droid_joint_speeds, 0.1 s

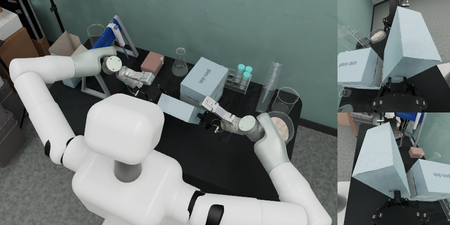R joints 66 66 -80 -110 44 12 35, 414 -70 210, 26 79 -56, 95 -12 28, 0. L joints -103 58 126 -96 -57 -15 -42, 426 99 203, 10 -82 -57, -96 8 -28, 31. Camera -250 -233 1255, 50 23 -83, 42 -91 0

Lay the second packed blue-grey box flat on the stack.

[0.02, 0.23, 0.05, -0.38, -0.42, -0.16, -0.39, 1.00, -0.11, 0.28, -0.04, -0.31, 0.51, -0.19, 0.46, 0.55]
